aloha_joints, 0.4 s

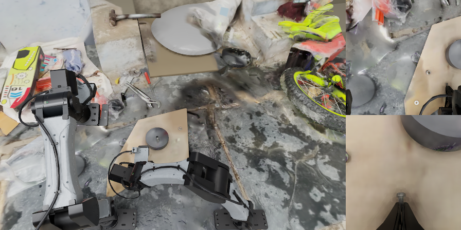R joints 75 122 82 -38 40 68, 216 134 25, 66 -2 -75, 3 -100 5, 4. L joints 12 75 96 -83 5 11, 271 292 304, 47 0 -88, 0 -100 0, 98. Camera -133 35 907, 57 -2 -82, 0 -100 3
[0.209, 1.318, 1.676, -1.446, 0.094, 0.186, 1.00, 1.308, 2.133, 1.425, -0.658, 0.701, 1.188, 0.04]

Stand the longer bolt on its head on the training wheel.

[0.209, 1.318, 1.676, -1.446, 0.094, 0.186, 1.00, 1.171, 2.090, 1.665, -0.876, 0.431, 1.346, 0.00]
